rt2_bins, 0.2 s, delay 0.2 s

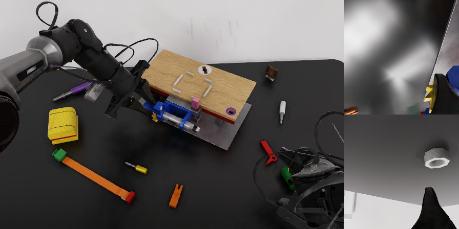R 274 -249 63, 55 -42 -72, 62 78 2, 36. L 436 86 68, -5 -55 -83, 82 -49 28, 21. Camera 14 19 567, 62 2 -78, -1 -100 -3

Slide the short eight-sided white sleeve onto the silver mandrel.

0 128 128 128 129 128 128 163 128 128 128 128 128 128 255
